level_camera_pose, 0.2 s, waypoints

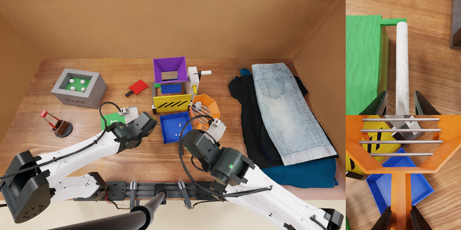R 96 610 238, -7 67 74, 83 45 -32, 16. L -165 697 306, -17 78 61, 97 1 25, 26. Camera 805, 0 89 46, 100 0 0
R524653310493567574583545468016 L459674327483578561597501525026

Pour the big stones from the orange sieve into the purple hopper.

R528663309507571571587530462000 L459674326483578561597501525027
